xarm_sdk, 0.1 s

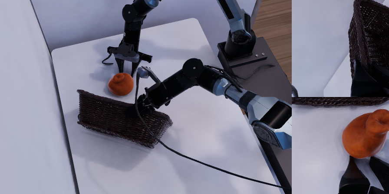R 394 -332 16, 26 47 -84, 84 -54 -4, 37. L 437 -89 172, 89 13 -44, -33 -47 -82, 14. Camera 526 393 1112, -13 -48 -87, -96 27 0
right.set_servo_cartesian([393.8, -331.7, 15.7, -177.0, -32.6, 55.4])
right.set_gripper_position(314)
left.set_servo_cartesian([436.6, -88.9, 171.7, -117.9, -21.7, -70.4])
left.set_gripper_position(117)

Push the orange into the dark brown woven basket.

right.set_servo_cartesian([399.6, -319.0, 13.7, -177.3, -33.6, 56.0])
right.set_gripper_position(307)
left.set_servo_cartesian([436.5, -88.9, 165.9, -118.5, -20.3, -70.3])
left.set_gripper_position(0)
